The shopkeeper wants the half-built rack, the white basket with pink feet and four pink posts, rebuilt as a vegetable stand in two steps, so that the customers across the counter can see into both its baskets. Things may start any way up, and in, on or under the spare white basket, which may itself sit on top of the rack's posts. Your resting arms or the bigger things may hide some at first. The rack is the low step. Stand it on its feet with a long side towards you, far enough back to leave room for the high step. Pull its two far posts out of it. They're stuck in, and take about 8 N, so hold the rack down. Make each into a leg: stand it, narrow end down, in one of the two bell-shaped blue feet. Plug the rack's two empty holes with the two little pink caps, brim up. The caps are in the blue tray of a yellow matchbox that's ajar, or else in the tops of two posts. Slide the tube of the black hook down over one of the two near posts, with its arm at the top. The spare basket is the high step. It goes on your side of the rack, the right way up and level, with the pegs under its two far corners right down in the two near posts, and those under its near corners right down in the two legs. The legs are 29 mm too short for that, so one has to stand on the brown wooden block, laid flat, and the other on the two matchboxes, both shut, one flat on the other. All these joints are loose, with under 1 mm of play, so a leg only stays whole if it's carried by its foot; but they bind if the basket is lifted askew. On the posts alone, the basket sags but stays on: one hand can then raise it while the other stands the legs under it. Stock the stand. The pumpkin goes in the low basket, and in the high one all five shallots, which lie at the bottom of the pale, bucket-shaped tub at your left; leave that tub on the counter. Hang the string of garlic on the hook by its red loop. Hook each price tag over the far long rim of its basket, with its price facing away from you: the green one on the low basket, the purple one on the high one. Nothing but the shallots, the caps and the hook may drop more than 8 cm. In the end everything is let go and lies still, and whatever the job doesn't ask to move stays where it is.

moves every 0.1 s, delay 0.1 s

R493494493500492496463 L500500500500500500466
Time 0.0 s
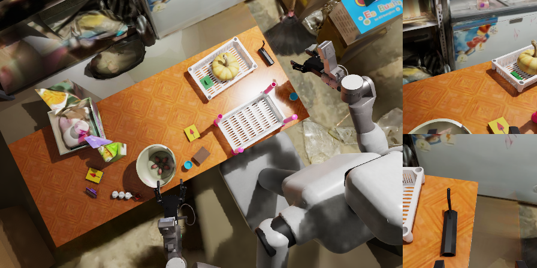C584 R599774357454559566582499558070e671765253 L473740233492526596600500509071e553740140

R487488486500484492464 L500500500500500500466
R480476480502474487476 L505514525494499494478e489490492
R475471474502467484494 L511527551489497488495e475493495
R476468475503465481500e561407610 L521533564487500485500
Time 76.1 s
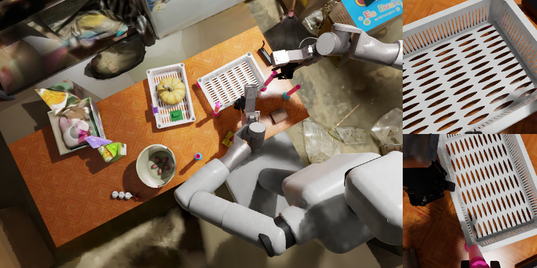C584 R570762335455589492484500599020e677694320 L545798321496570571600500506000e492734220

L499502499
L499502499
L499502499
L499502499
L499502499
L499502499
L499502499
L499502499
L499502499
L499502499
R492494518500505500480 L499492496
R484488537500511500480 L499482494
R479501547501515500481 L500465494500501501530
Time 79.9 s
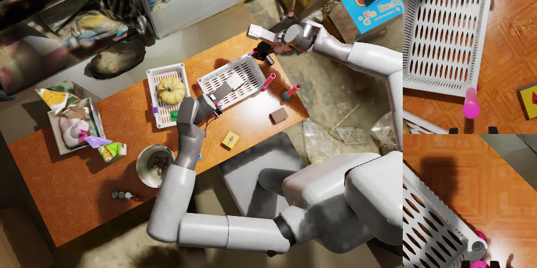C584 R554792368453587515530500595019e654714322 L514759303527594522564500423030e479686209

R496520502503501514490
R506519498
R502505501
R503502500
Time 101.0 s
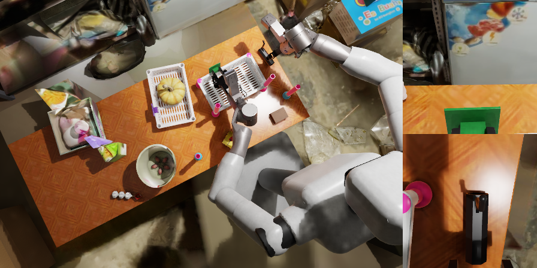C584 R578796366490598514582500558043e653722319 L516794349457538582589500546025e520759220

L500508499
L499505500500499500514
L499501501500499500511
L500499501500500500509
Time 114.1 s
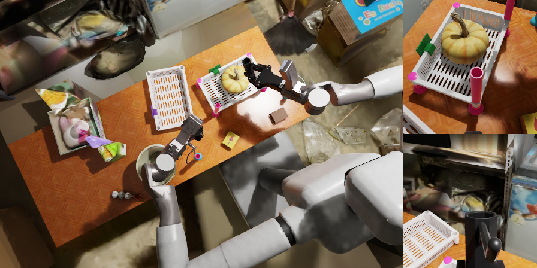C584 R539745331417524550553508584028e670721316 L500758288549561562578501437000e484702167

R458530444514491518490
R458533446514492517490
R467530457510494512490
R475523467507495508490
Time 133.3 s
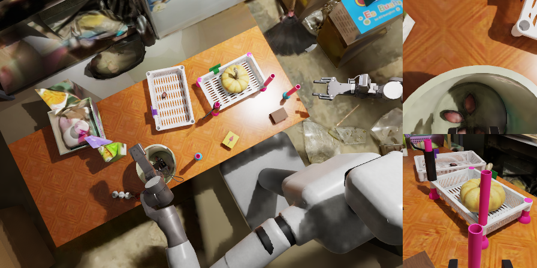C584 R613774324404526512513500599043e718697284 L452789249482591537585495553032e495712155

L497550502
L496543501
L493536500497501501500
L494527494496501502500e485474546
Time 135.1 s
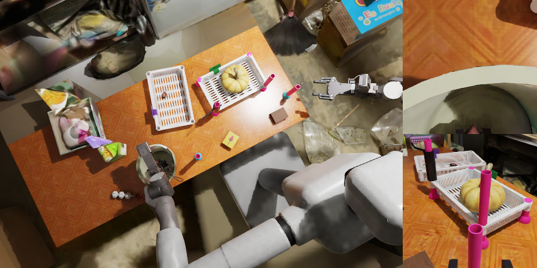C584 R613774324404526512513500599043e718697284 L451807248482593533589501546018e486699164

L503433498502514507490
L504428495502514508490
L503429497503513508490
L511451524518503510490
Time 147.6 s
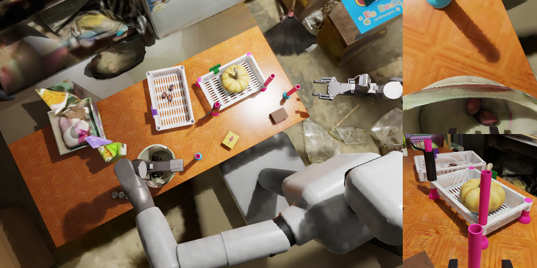C584 R613774324404526512513500599043e718697284 L459800243525597498506497400031e479694184

L508536495499500501500
L505525495e500512502
L504516496e500511500
L502507500500500500469
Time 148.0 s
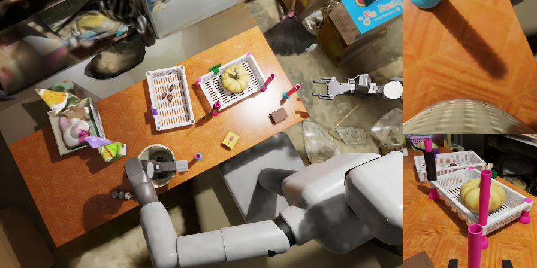C584 R613774324404526512513500599043e718697284 L461812242524597497506496400031e478698188

L500503500500500500469
L500500502501500500480
L501500501501500500480
L501500501500500500480
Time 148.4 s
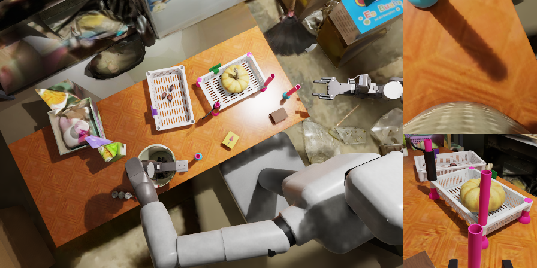C584 R613774324404526512513500599043e718697284 L461813242524597497506496400021e478699188

hold
hold
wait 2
L497480501501500499490
L494460502
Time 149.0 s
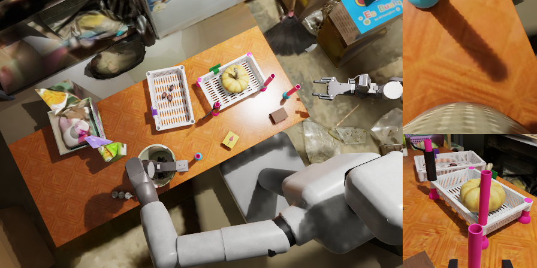C584 R613774324404526512513500599043e718697284 L461812242524597497505495400021e478698187

L490443507503496499490
L491436509504493498490
L491432509505490499490
L492432508506488500490
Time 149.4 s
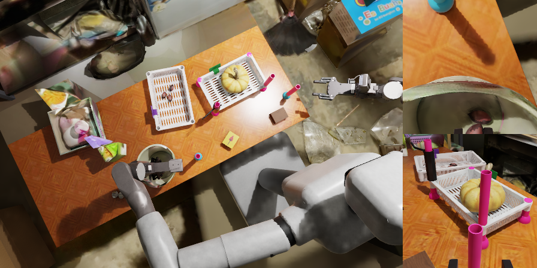C584 R613774324404526512513500599043e718697284 L459790242527596499512496401021e480695179

L499452533513483504490
L504465554518478508490e509503477
L511485567518478507490
L514503567515478505490
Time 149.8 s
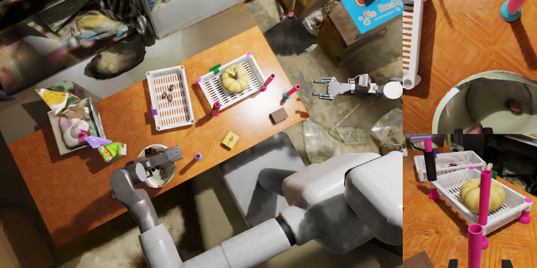C584 R613774324404526512513500599043e718697284 L458774258517596524539516409020e482694171

L514517562510478503490
L515526558506478500490
L514533556503479498490
L513538554501479497490e490511556
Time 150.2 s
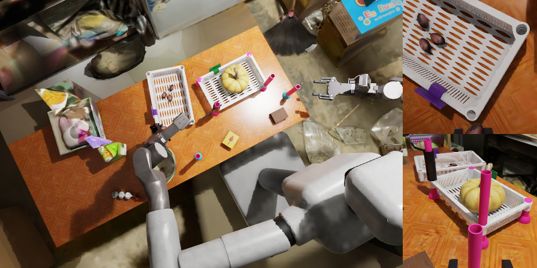C584 R613774324404526512513500599043e718697284 L462779286503590543567530432020e479691183

L510539554501478497490e495523557
L514540556502478495490
L511543548502482496490
L509546541502485498490
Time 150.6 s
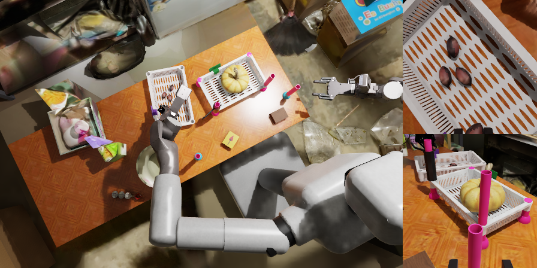C584 R613774324404526512513500599043e718697284 L466794309493589545587527459020e478697205

L504545519500492499490
L503540505e507528514
L497523498499499500514e503518503
L501509498500499499512
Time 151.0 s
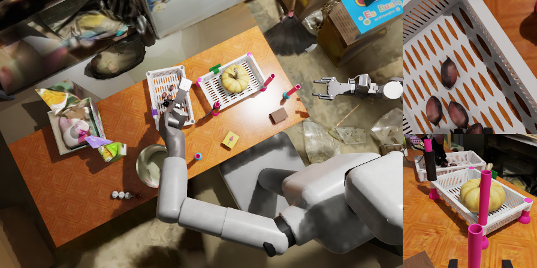C584 R613774324404526512513500599043e718697284 L468810316490589545591527468021e481707217

L500500501501500500510
L499499501
hold
hold
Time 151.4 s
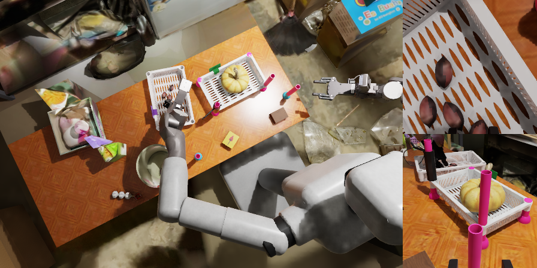C584 R613774324404526512513500599043e718697284 L468811316490589545591526468031e481709217

hold
L499489500
L499478500
L498464493499500499500
L497456485498500498500
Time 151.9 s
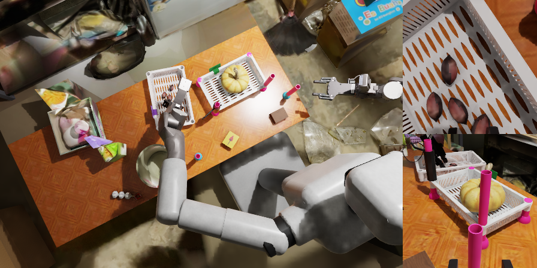C584 R613774324404526512513500599043e718697284 L468805315491589544591525468031e480706214

L492457467495499496500
L490462450492499494500
L487465442491499494500e497486452
L487464443492499494500e500491454
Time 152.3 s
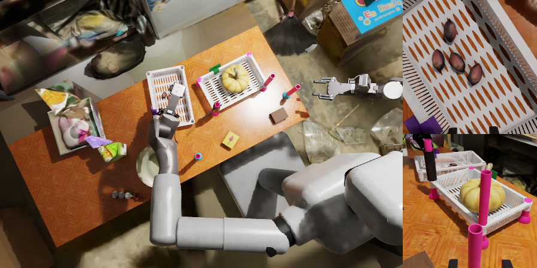C584 R613774324404526512513500599043e718697284 L465790299497594535593515466031e477697201

L489467444492498493500
L488469442491499493500
L487479438490499493500
L486486437490498493500
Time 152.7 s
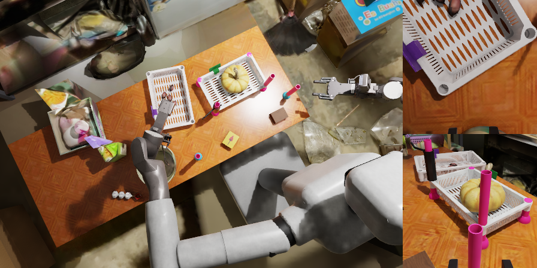C584 R613774324404526512513500599043e718697284 L461778274507598521594501465031e479694185

L487497435489498492500
L486505435489498492500
L489509448491498493500
L492508462494498495500
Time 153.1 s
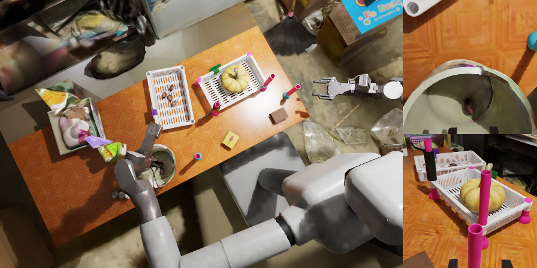C584 R613774324404526512513500599043e718697284 L456777248518598505593485468031e481694174

L496505480497499498500
L497500494
hold
hold
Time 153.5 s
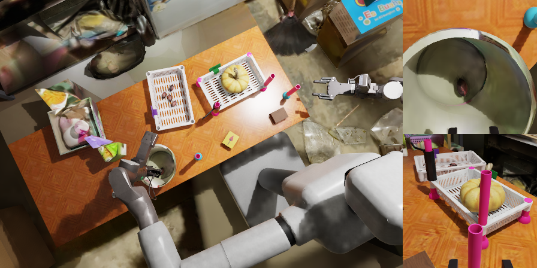C584 R613774324404526512513500599043e718697284 L454778241520598502593481470031e482694172

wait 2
L501512500
L502524499
L503540495
L503549495
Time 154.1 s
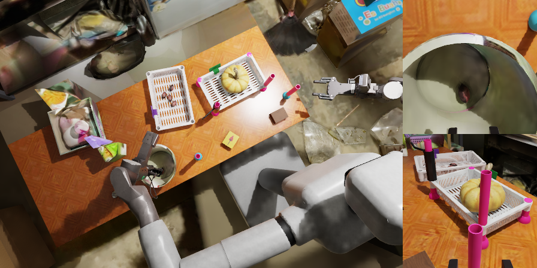C584 R613774324404526512513500599043e718697284 L454785242520598503593481469031e481694174

L504551492
L504549490
L504542489e497512511
L504537489e498513509
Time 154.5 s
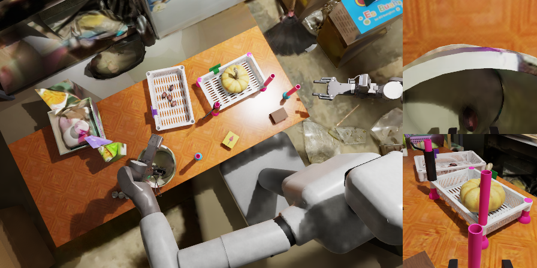C584 R613774324404526512513500599043e718697284 L456803240520598503593481469031e480695180

L503525495
L502516497
L500507500500500500469
L500503500500500500469
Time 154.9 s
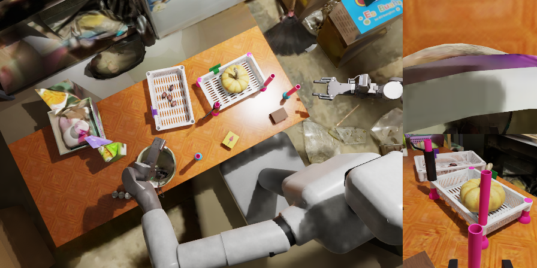C584 R613774324404526512513500599043e718697284 L457812238521598502593481470025e479698182

L499500500500500500482
L499500500500500500483
L500500500500500500483
hold
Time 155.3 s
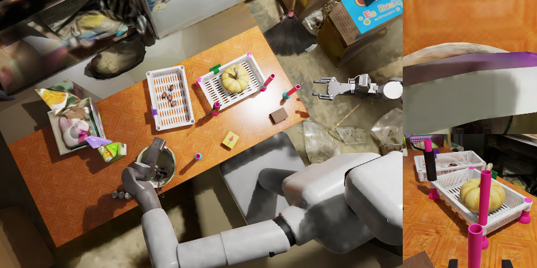C584 R613774324404526512513500599043e718697284 L457813238521598502593480470018e479698182

hold
L499481502
L497463504
L494445511503499503490
L495437511504499504490
L496434511507499506490
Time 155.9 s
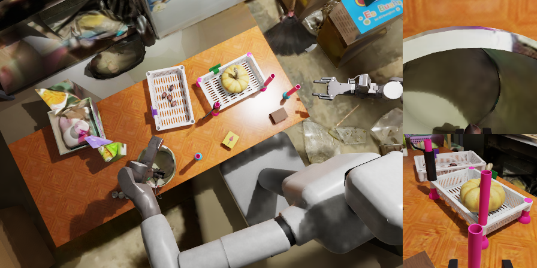C584 R613774324404526512513500599043e718697284 L455797238519598500594482470018e481696176

L496434509508500508490
L499451530512497507490
L501467553516494507490
L502484561514494506490
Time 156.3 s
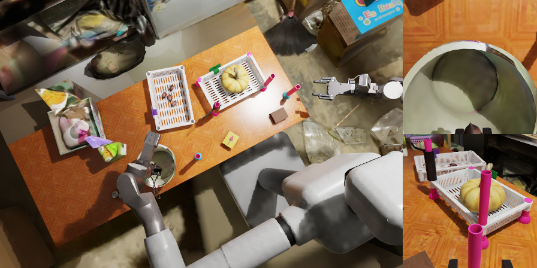C584 R613774324404526512513500599043e718697284 L454775247509599514596495473018e484696167

L503494565513494505490
L502504564510494505490
L502510562508494504490e488505537
L503516561506495502490e489513543
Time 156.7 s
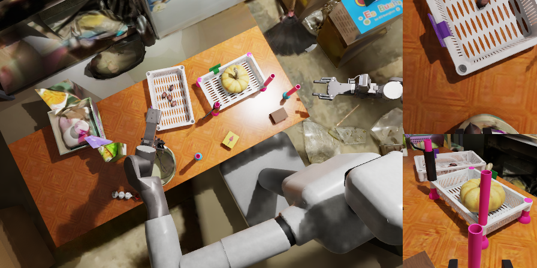C584 R613774324404526512513500599043e718697284 L455773274500594533598506483018e480694178

L506524563506494500490
L505528561504494500490
L503529559503494500490
L502529560502494500490
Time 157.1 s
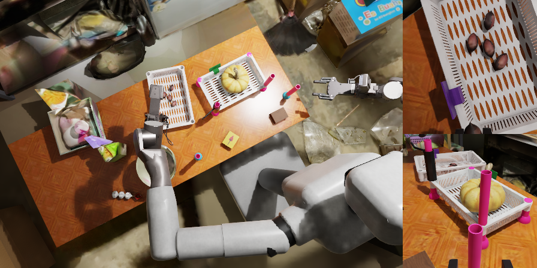C584 R613774324404526512513500599043e718697284 L456781300495591540599508492018e478700197

L503529560502494500490
L503528560503494500490e517529558
L503528559503494499490e524530559
L503535550502494499490
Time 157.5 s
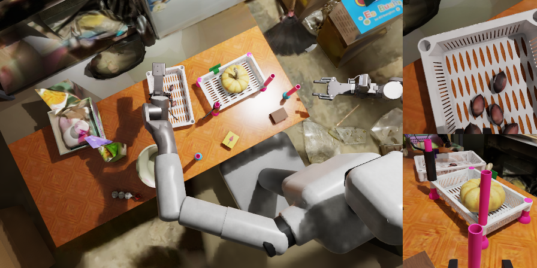C584 R613774324404526512513500599043e718697284 L457792325492590543600509501018e482709221

L502540541502495500490
L501541520
L499539503
L497524495498499500515
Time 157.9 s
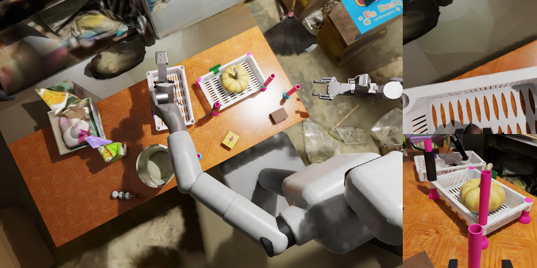C584 R613774324404526512513500599043e718697284 L458807339490588546600508506018e493718238

L499509496499500500515
L499501499500500500512
hold
hold
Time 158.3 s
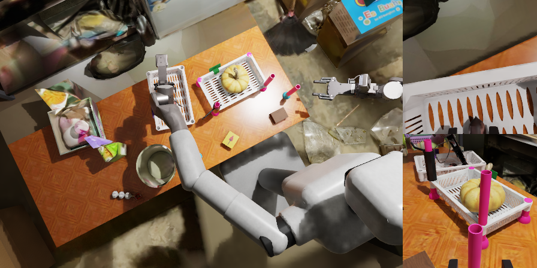C584 R613774324404526512513500599043e718697284 L458810338490589545600508506032e496720240

hold
hold
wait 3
L500490500
L500480500
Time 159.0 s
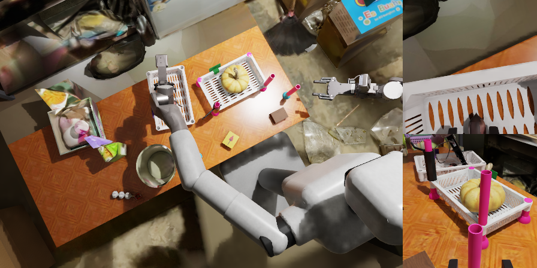C584 R613774324404526512513500599043e718697284 L458811338490589545600508506032e495719239

L505466498501499501500
L512459494
L533466483500497501500
L547476474499495503500
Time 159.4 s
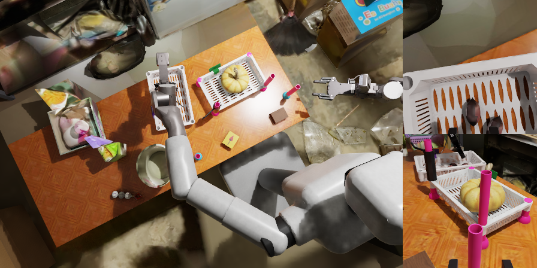C584 R613774324404526512513500599043e718697284 L461799334487589543599510510032e489716231

L560485469499496502500
L559486468500496502500
L546491474500497502500
L535496480499498501500
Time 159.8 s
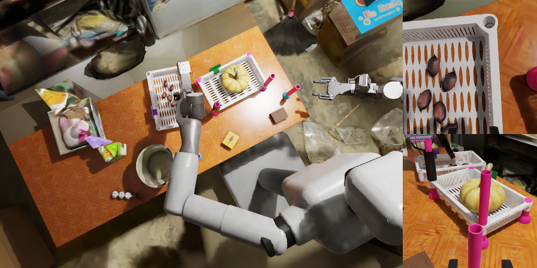C584 R613774324404526512513500599043e718697284 L481793322479589540597514518032e484721218

L518498490
L506498498
L499498501
L499498501
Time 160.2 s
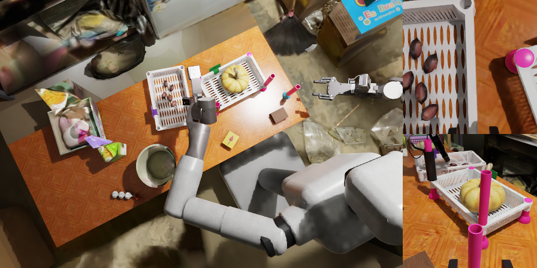C584 R613774324404526512513500599044e718697284 L488792318478590539597515519032e485723216

L499498501
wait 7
L499507503
L497515507
L496526509
L495532510
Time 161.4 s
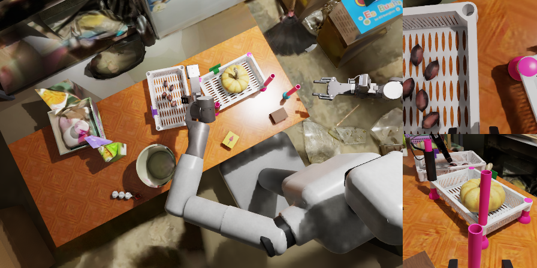C584 R613774324404526512513500599043e718697284 L486795321478589540597515520032e486724218

L495531509
L496527507
L497520504
L498515502
